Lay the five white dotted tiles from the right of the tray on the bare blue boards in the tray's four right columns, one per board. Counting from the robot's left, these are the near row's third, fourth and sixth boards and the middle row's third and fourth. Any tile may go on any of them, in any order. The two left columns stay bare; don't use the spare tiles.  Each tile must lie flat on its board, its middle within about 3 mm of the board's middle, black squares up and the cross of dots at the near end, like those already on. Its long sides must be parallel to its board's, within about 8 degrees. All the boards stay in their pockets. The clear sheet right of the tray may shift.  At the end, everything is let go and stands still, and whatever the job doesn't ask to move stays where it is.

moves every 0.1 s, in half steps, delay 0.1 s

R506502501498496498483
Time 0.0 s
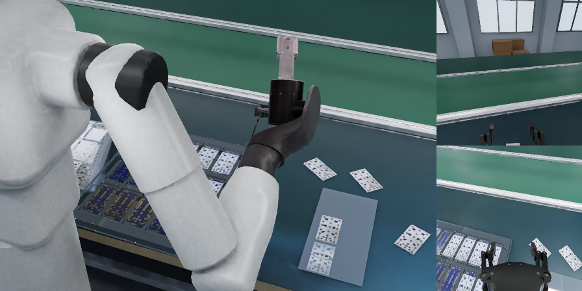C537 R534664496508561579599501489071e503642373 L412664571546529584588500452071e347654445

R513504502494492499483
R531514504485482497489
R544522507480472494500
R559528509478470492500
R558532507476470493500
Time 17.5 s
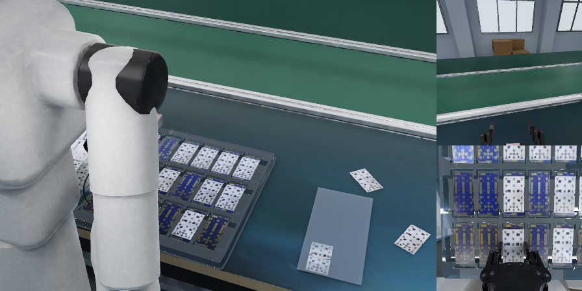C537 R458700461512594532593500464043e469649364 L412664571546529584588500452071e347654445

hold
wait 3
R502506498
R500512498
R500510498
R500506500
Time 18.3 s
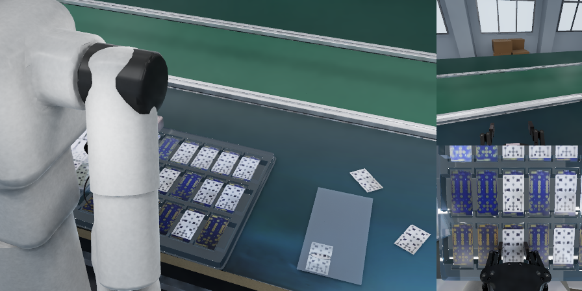C537 R458702461512594531593500464043e469648364 L412664571546529584588500452071e347654445

R500506500e487496495
Re487496495
R495502497
hold
hold
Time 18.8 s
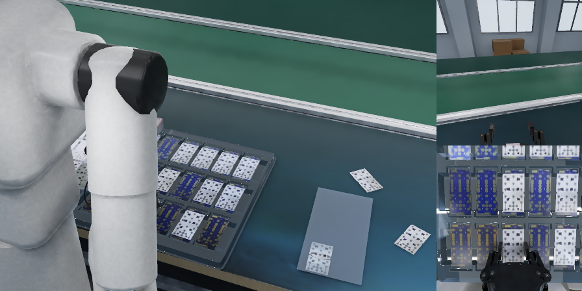C537 R458703461512594532593500464043e468648364 L412664571546529584588500452071e347654445

R498500500500500500514
hold
hold
R500500500500500500491
R500500500500500500490
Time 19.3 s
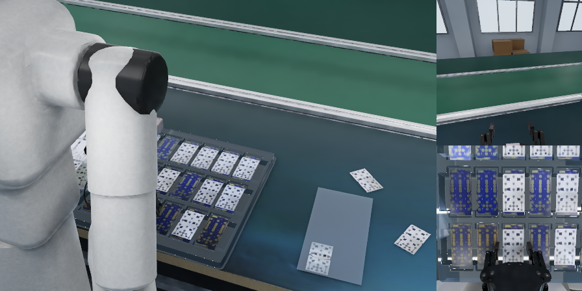C537 R458703461512594532593500464052e468648364 L412664571546529584588500452071e347654445

R500500500500500500493
hold
hold
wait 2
R500492500
R500484500
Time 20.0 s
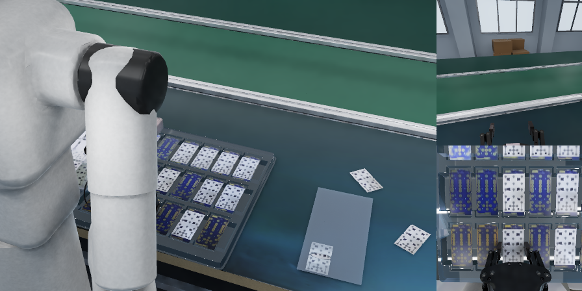C537 R458702461513594531593499464046e468648363 L412664571546529584588500452071e347654445

R514478499
R528480498502504500500
R578482491504508499500
R615486485504508499500
R645488481503512495500e556480473
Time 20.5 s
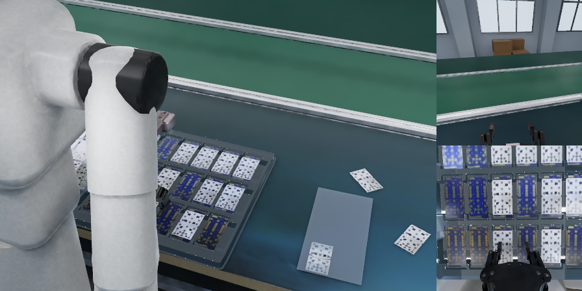C537 R471698459513594533592501461046e471646361 L412664571546529584588500452071e347654445

R647490481503512495500e564478475
R649492480501512496500
R651494480501512494500
R651496480503512495500e598452478
R649496478501512496500e607440476
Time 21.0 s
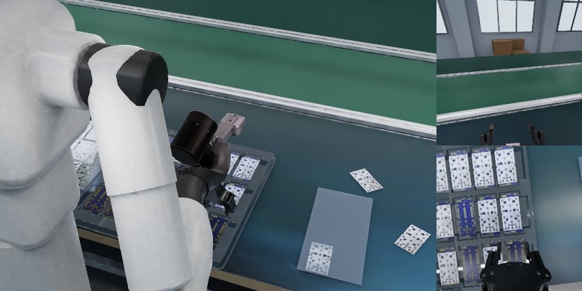C537 R506697455516593534587502451046e487639355 L412664571546529584588500452071e347654445

R655496477500510492500
R649498480501510494500
R650500476501512496500
R649498478501512496500e575436499
R649498478501512496500e578432505
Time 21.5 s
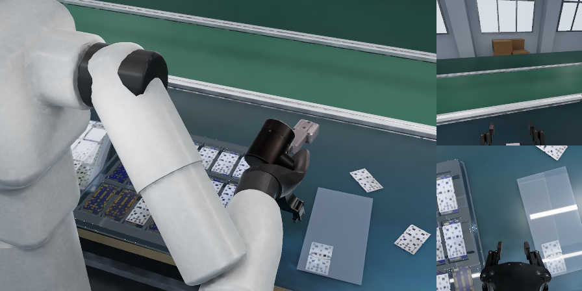C537 R542697450522591534582501443046e506627353 L412664571546529584588500452071e347654445

R649500478499510496500
R649502478501510496500
R649498482503512495500
R647500483503512495500
R648502485502512498500
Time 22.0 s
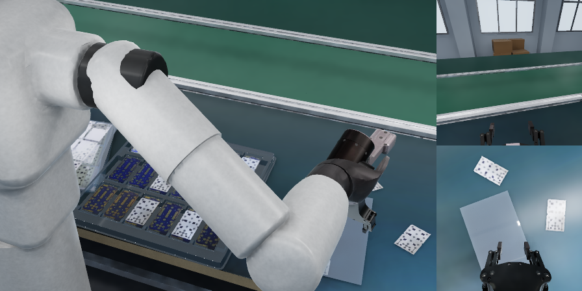C537 R578699445527590533577501436046e520616358 L412664571546529584588500452071e347654445

R632506486502510498500
R620506490503510495500
R576512495502506498500
R545512501
R520506506
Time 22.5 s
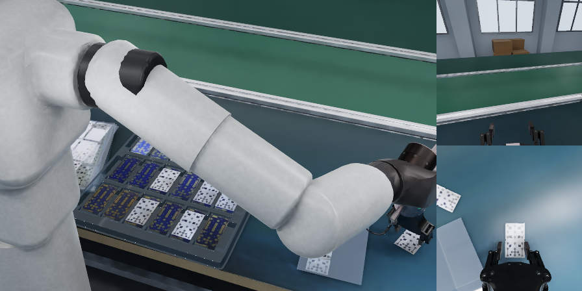C537 R601703441529590532573500432046e528613368 L412664571546529584588500452071e347654445

R509498506
R504496507
R501496506
R501496504
R501498504
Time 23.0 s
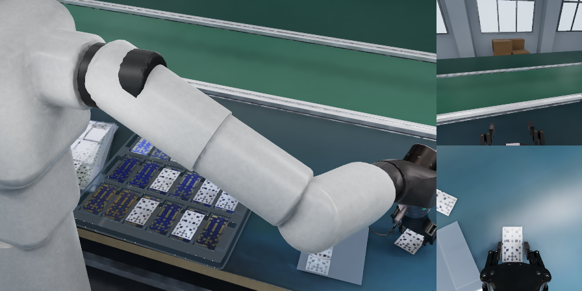C537 R602703442530590532573500431046e529614370 L412664571546529584588500452071e347654445

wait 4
R500506502500502498506
R501512504500502498506
R498516502
R502512500
R502510498
R502506500
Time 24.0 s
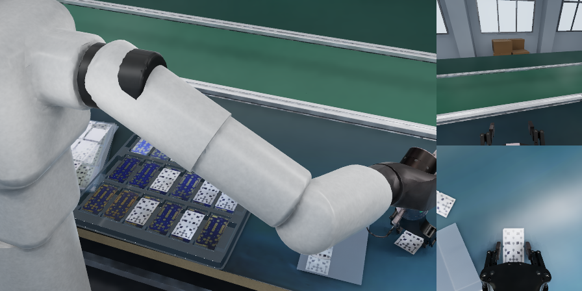C537 R602705443531590532572500431051e528616371 L412664571546529584588500452071e347654445

R500504500
hold
hold
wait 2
R502500498500500500487
R502500498500500500487
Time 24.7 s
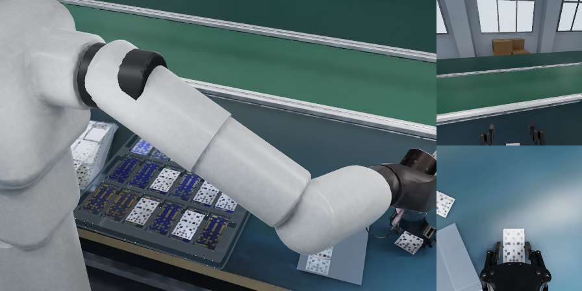C537 R602706443531590532572500431047e528616371 L412664571546529584588500452071e347654445

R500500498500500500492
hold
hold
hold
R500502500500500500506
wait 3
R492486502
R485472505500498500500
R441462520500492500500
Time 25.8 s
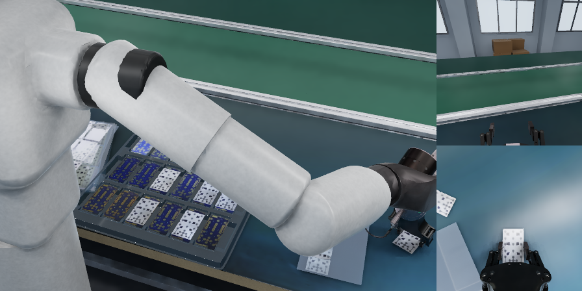C537 R600704443531590532572500431043e527616369 L412664571546529584588500452071e347654445

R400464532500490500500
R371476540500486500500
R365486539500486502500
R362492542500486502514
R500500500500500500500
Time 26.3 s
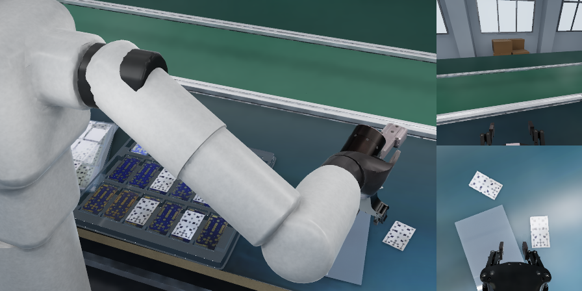C537 R572697452528590534579499438043e523616361 L412664571546529584588500452071e347654445

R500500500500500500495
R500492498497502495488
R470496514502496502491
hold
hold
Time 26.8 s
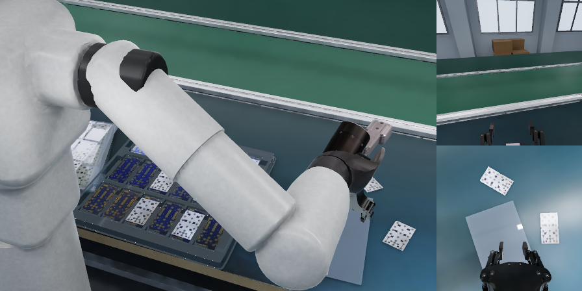C537 R572697452528590534579499438039e521617360 L412664571546529584588500452071e347654445

hold
hold
R514492497500500500512
R525484493500500500512
R571486478500498500509
R608494468
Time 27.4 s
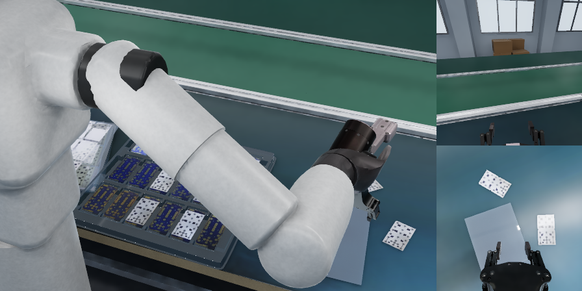C537 R577695451526590536580501440051e523615361 L412664571546529584588500452071e347654445

R616514460
R598530470498500498500
R556536483
R527528495
R507516503
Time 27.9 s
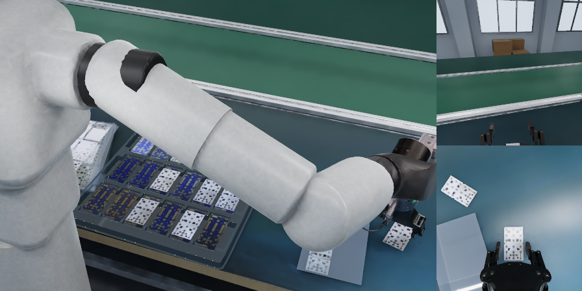C537 R596702445527590535580499440051e529610367 L412664571546529584588500452071e347654445

R502506502
hold
hold
hold
R502508500
R502514498500498500500
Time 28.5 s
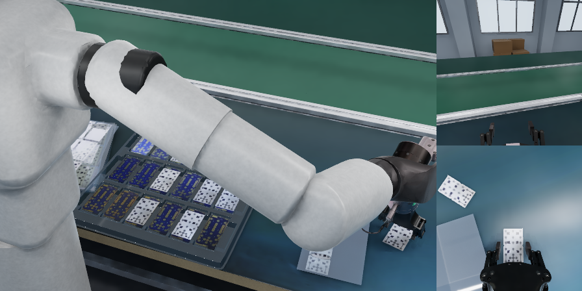C537 R596703445527590535580499440051e529611369 L412664571546529584588500452071e347654445

R500516498
R500512500
R498508502
R500506502
hold
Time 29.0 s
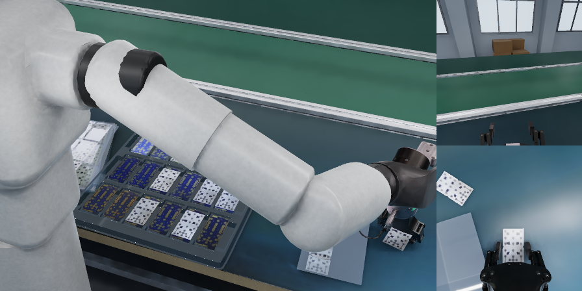C537 R596706445526590535581499441051e529613369 L412664571546529584588500452071e347654445

hold
hold
hold
R500500498500500502487
R500500498500500502487
